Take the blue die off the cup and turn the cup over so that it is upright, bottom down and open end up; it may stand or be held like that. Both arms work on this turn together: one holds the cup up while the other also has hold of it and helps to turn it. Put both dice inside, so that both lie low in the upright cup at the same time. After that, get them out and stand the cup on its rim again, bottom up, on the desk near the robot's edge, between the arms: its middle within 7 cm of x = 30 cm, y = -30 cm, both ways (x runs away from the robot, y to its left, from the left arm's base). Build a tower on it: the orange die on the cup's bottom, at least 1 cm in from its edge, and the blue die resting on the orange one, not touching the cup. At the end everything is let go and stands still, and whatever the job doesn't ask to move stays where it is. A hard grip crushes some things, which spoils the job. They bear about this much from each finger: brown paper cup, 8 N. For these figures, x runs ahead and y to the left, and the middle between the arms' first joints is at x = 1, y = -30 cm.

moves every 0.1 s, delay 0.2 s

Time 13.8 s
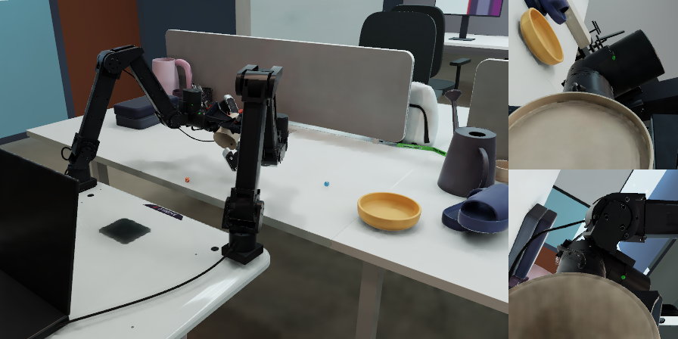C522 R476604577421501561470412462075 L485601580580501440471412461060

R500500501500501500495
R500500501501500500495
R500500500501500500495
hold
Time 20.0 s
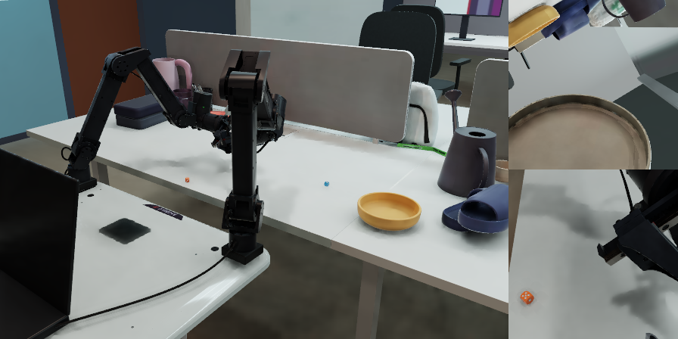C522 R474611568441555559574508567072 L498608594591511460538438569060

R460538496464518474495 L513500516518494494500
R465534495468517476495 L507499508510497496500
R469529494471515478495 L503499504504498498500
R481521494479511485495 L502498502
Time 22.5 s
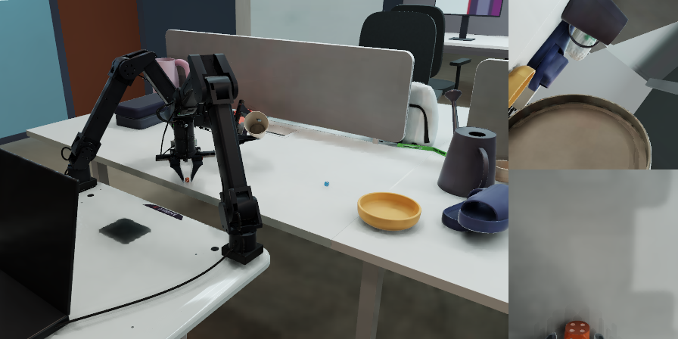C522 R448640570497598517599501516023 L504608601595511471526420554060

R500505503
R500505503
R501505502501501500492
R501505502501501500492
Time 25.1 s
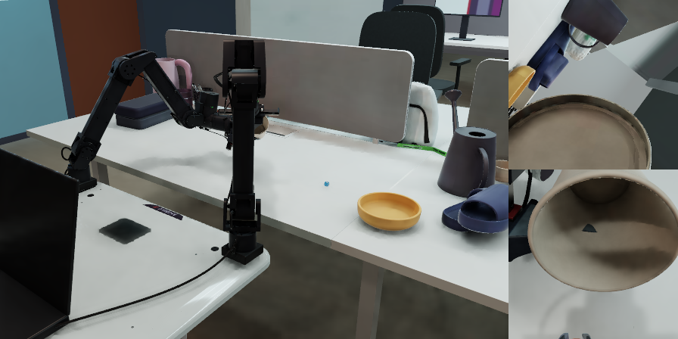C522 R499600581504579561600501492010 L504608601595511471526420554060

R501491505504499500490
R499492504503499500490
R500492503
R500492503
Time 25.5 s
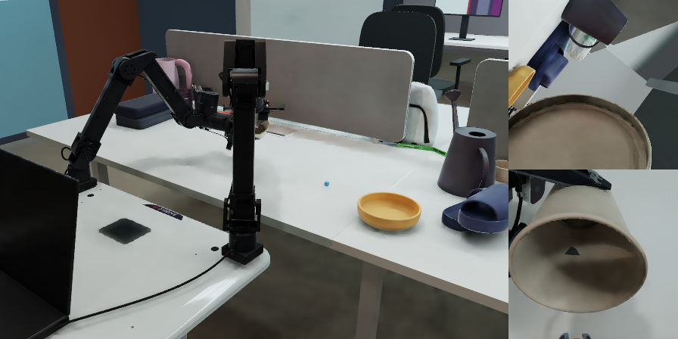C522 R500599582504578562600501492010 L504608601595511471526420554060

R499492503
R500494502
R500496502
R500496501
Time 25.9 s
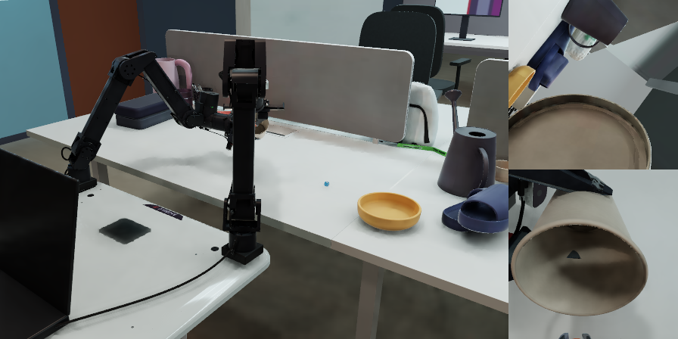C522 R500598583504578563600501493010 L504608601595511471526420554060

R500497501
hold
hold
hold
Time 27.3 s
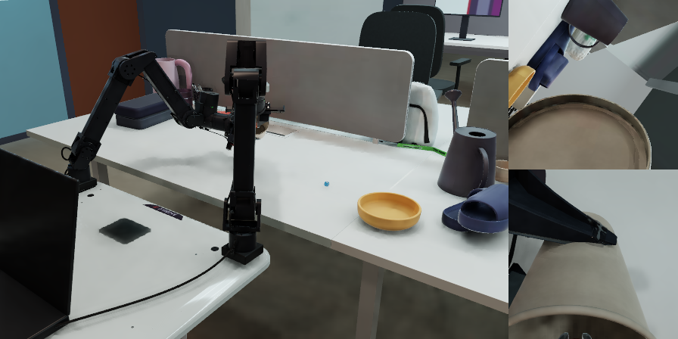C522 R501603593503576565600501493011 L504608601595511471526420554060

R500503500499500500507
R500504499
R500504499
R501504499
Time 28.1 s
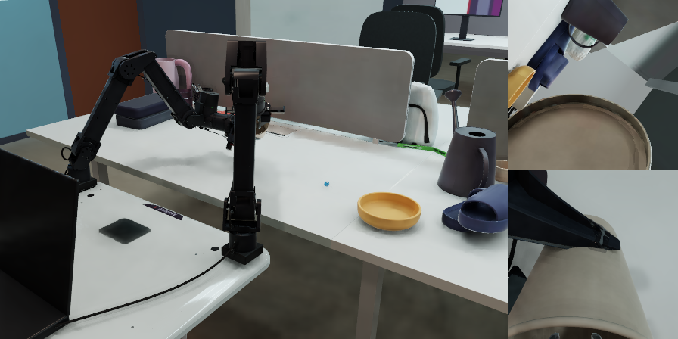C522 R501603592503577564600501494020 L504608601595511471526420554060

R506490472498502501500
R513500476495504501500
R527517478491508503500
R538527477488511504500
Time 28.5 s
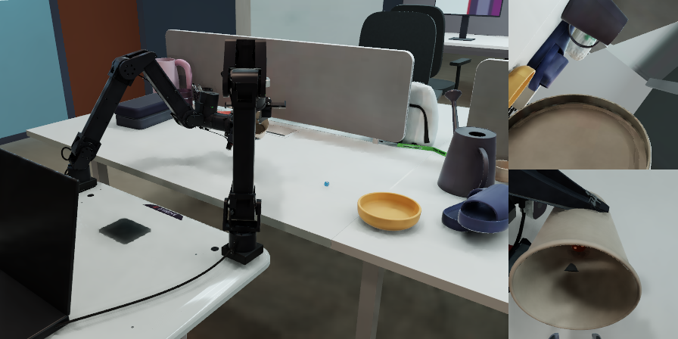C522 R503598583504577563600502492020 L504608601595511471526420554060

R546534476486514505500
R547538476485515506500
R547538475484515506500
R548536476485514506500
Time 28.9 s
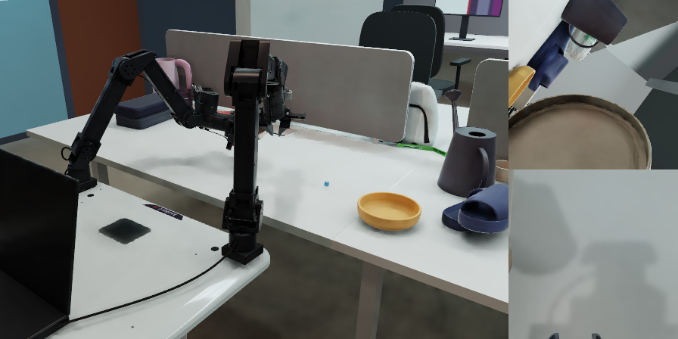C522 R520609574510587549597504474020 L504608601595511471526420554060

R547534477485514506500
R547534477485514506500
R540530479487512505500
R535526480488511504500
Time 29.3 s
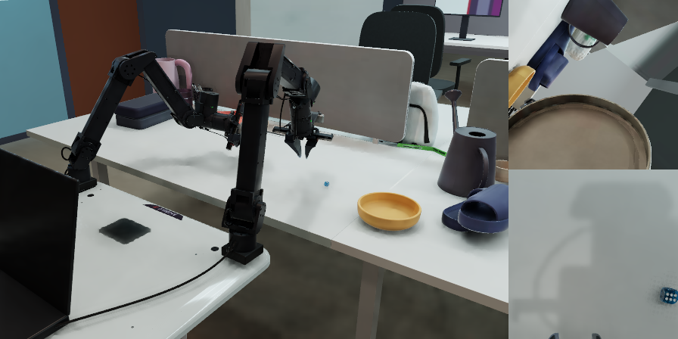C522 R540622566511595529589504455020 L504608601595511471526420554060

R523517486492507503500
R513512490494505502500
R504505495497502501500
R501502496
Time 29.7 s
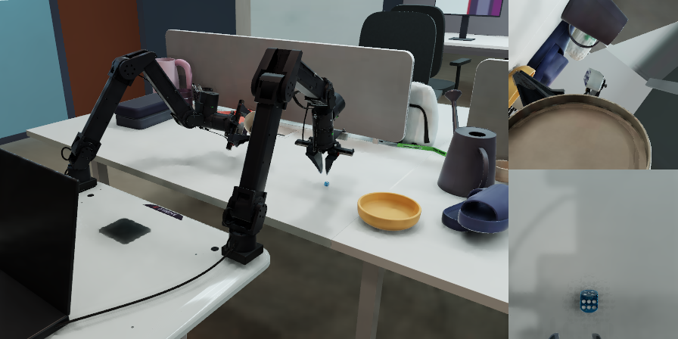C522 R551630561510598518584502445020 L504608601595511471526420554060

R499501497
R498501498
R498501498
R498501497
R499501498
hold
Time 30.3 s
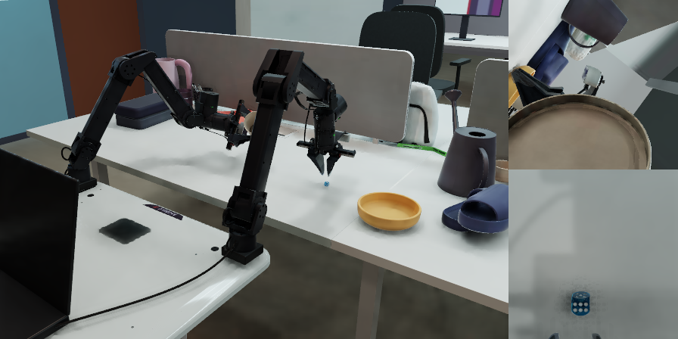C522 R552630560510598517583501445020 L504608601595511471526420554060

hold
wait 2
R500505501
R501509502
R503518504
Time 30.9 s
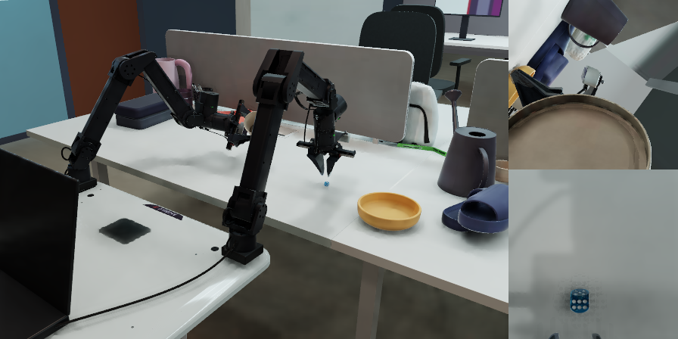C522 R552631560510598516583501445020 L504608601595511471526420554060

R504523506
R504521506
R504515505
R503508504
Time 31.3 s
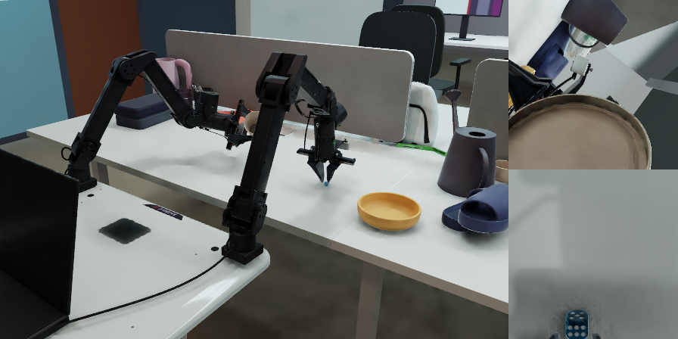C522 R552638561509598515583501444020 L504608601595511471526420554060

R502506503
R501504502
R501504502
R501504503500499500492
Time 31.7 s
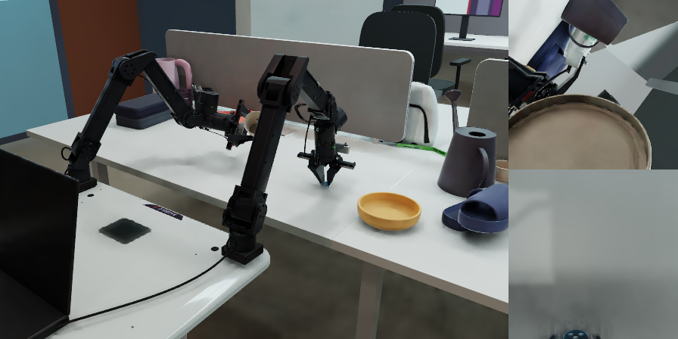C522 R553640562509598516583501444020 L504608601595511471526420554060

R501504502500499500492
R500504501500500500489
R499504500500500501492
R499504499
R499504499
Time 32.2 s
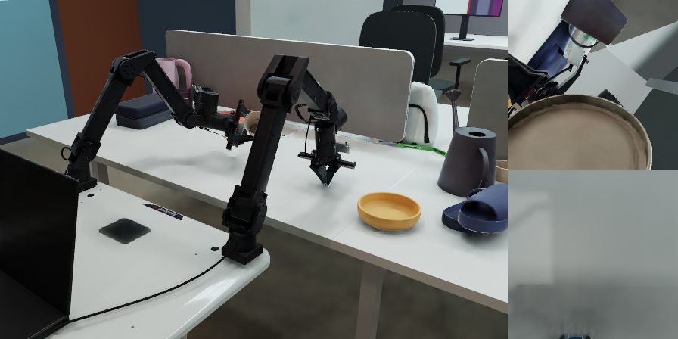C522 R553640562510598517583501444010 L504608601595511471526420554060

R498504500
R498497500
R498492499
R495481500500499501490
R493471502502498500490
R478460511507494498490
R462456518511489496490
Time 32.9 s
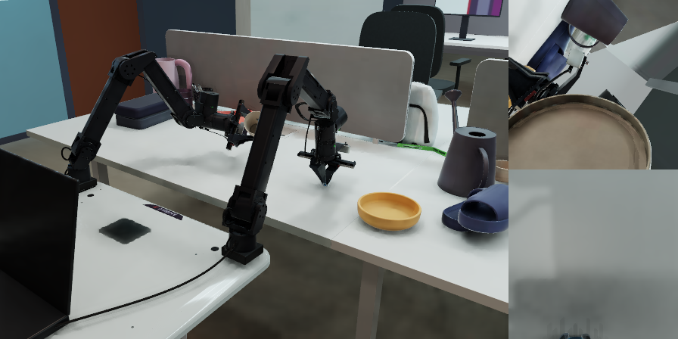C522 R552637562509598516583501445010 L504608601595511471526420554060

R449457522514486495490
R448458524516485495490
R448457525517485495490
R447456526517485495490
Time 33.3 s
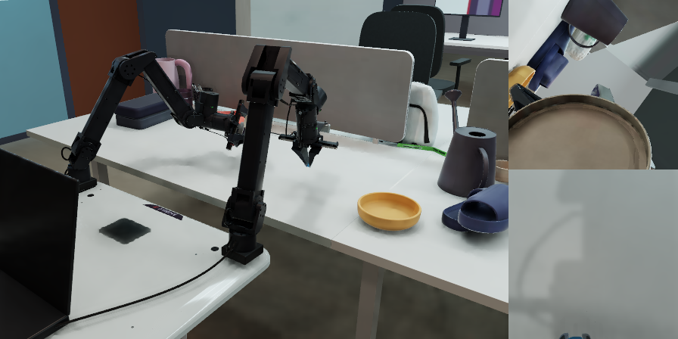C522 R534622569510594532592504460010 L504608601595511471526420554060

R447457525517486495490
R448457525517486495490
R455460522516488495490
R461463519514490495490
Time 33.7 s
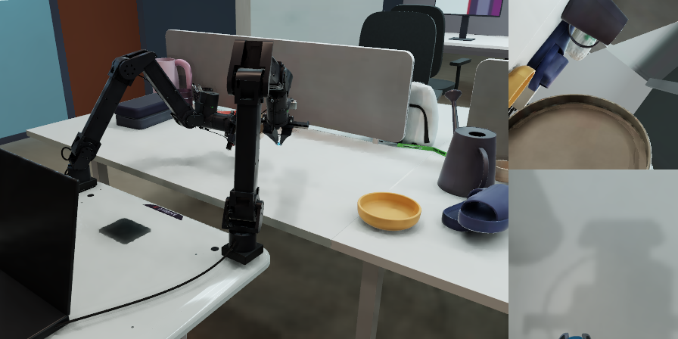C522 R513608578506586551598504481010 L504608601595511471526420554060

R474473513510494496490
R484479510508496498490
R494483506506498499490
R500486504505500499490
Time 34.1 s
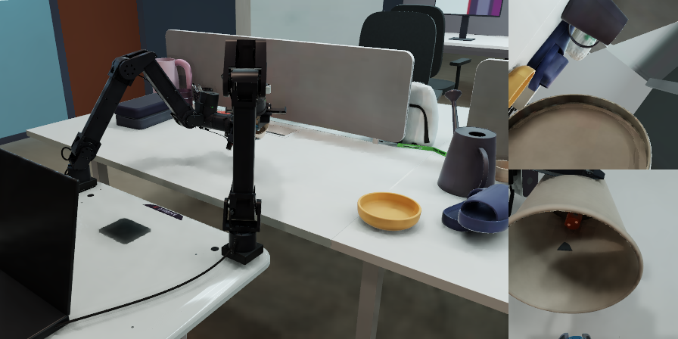C522 R500601583503579561600502493010 L504608601595511471526420554060

R501488503504500499490
R501489503503500499490
R500489502
R501489502
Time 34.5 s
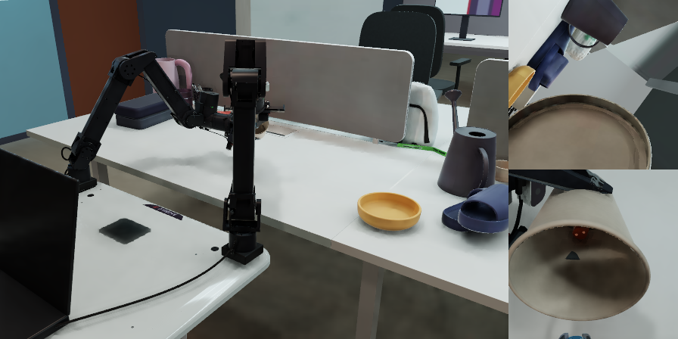C522 R500600583503578562600502492010 L504608601595511471526420554060

R500492501
R500496500
hold
hold
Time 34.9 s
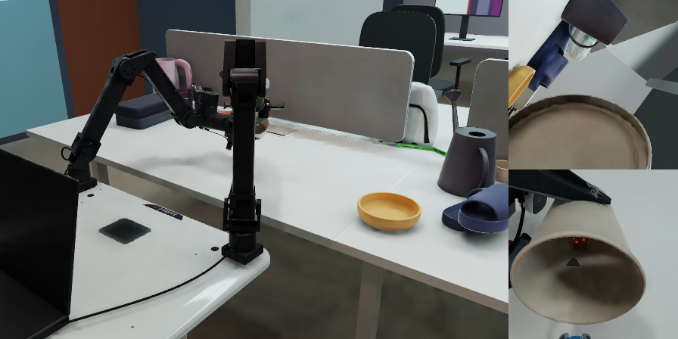C522 R500598584503577564600502492010 L504608601595511471526420554060

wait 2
R501503505
R501506511
R502513520
R502518526500499500490
R502515522
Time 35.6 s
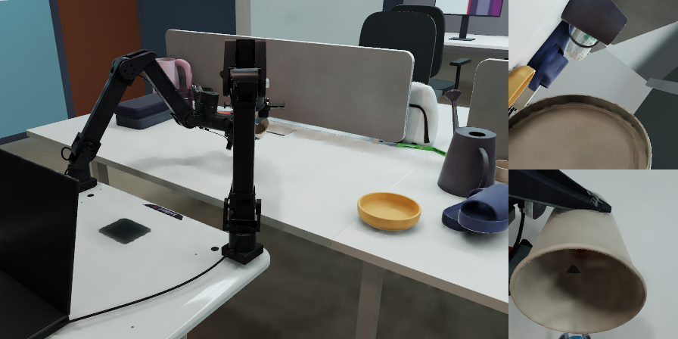C522 R500599587504577564600502492010 L504608601595511471526420554060

R501510516
R500503509502499500514
R500501505501499500510
R500502503500499501507
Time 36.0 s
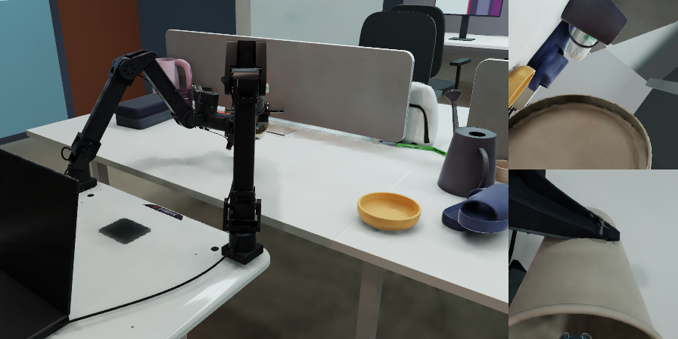C522 R500603593503577564600501493012 L504608601595511471526420554060

R500502502
R500503500
R500504500
R500499493
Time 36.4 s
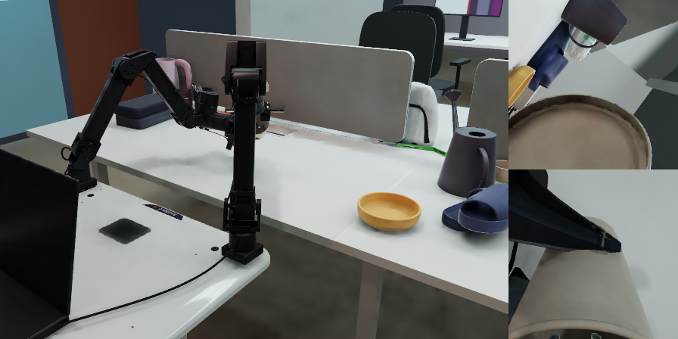C522 R500603594503576564600502494020 L504608601595511471526420554060

R499494486
R499485472
R499479464
R504491457501501500500
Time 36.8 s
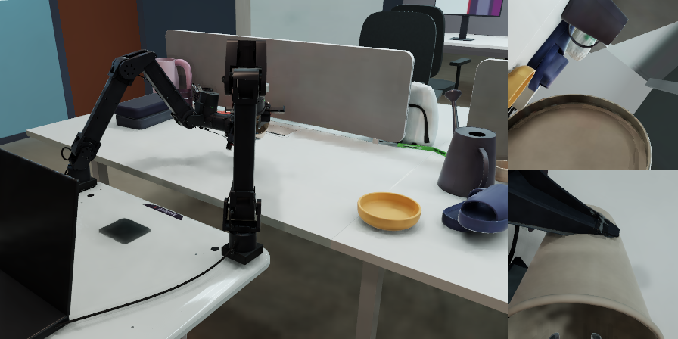C522 R500601589502577564600502494020 L504608601595511471526420554060

R508506454500502500500
R514518448500504500500 L499499499495500501500
R516519444502505500500 L497499497490500502500
R516518449502504500500 L494497495478499503500
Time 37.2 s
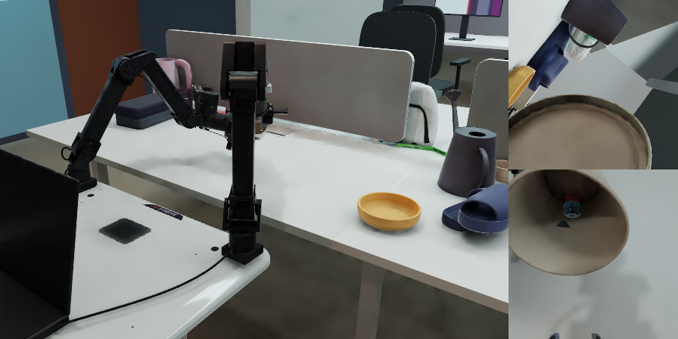C522 R503601570504577563600502491020 L504608601595511471526421555060

R513516457502503500500 L491495492467499505500
R509511471 L489492491460499505500
R505506482502501499500 L489491490457499505500
R502503493 L490491491460499505500
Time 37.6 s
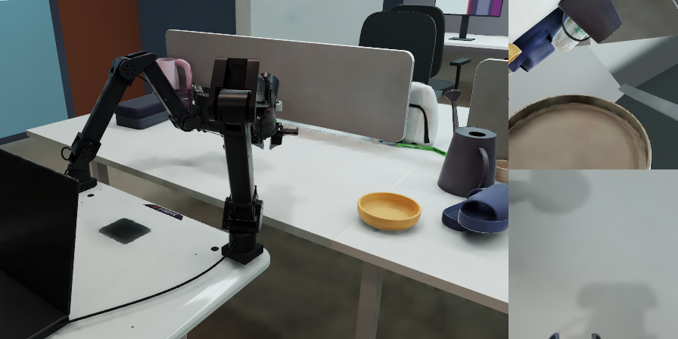C522 R509607552508576564599502485020 L501608599595506470528447580060

R501501498 L491491493465499505500
L494493497475499503500
L496495499483499502500
L498497500491499501500
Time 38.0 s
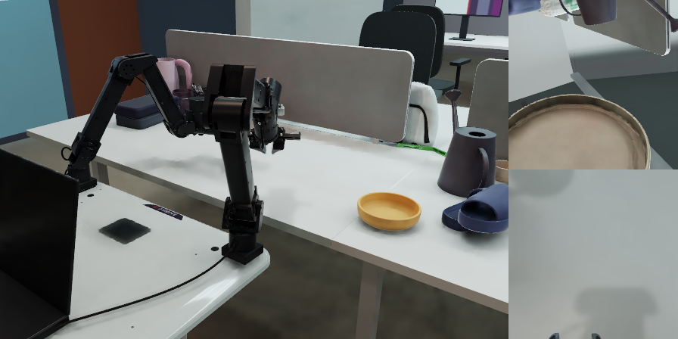C522 R510608550509576565599501485020 L498606596595499470529486595060

L499499500495499501500
hold
hold
hold
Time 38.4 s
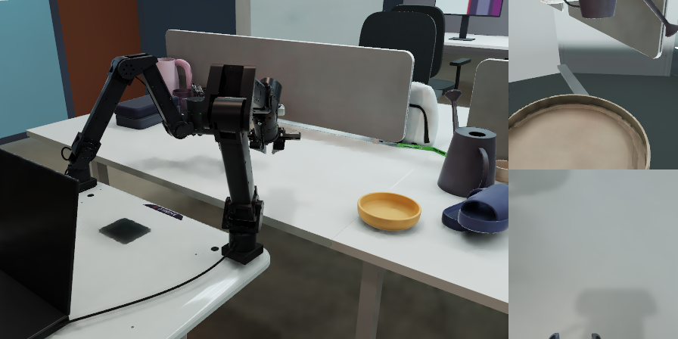C522 R510608550509575565599501485020 L498605596596497471529494596060

hold
hold
hold
hold
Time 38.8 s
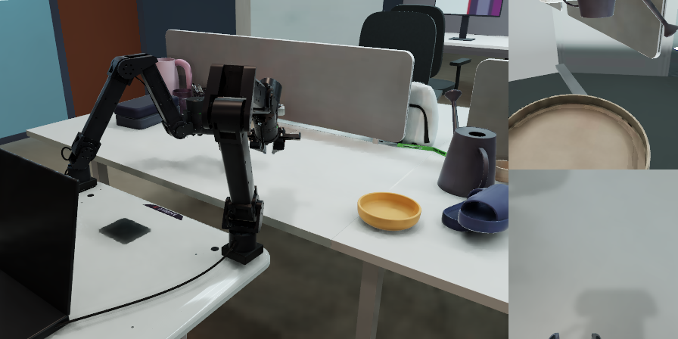C522 R510608550509575565599501485020 L497605596596497471528495596060

L501502500505498502500
L501504500510497504500
L503511499521494509500
L504518500529491513500
L505523500535489516500
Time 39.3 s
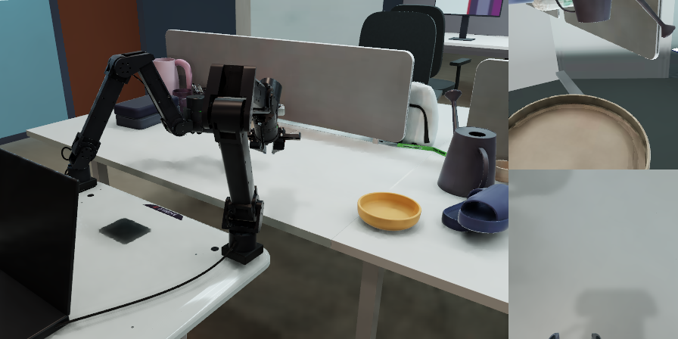C522 R510608550509575565599501485020 L498605596597504476525484596060

L504525501538488517500
L504525502540489518500
L504523502540490518500
L505522502539492518500
